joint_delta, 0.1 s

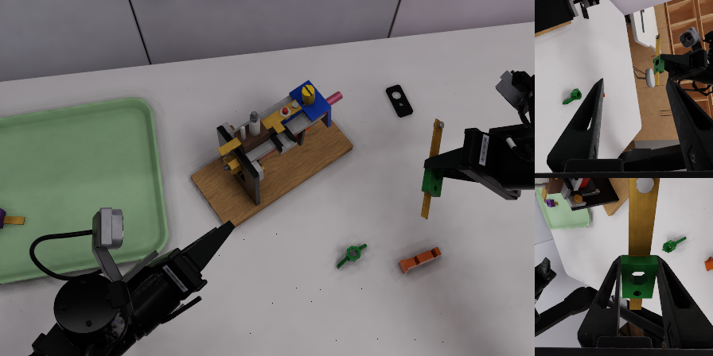R joints 6 99 -93 54 39 32, 322 -197 201, 33 63 -70, -17 -69 -70, 26. L joints -36 82 -35 -38 -12 -66, 272 73 211, 63 -75 -20, -16 -37 92, 47. Camera 71 47 912, 36 -5 -93, -14 -99 0

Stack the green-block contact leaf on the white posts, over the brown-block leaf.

R532448569394520620474 L439537512423563415501
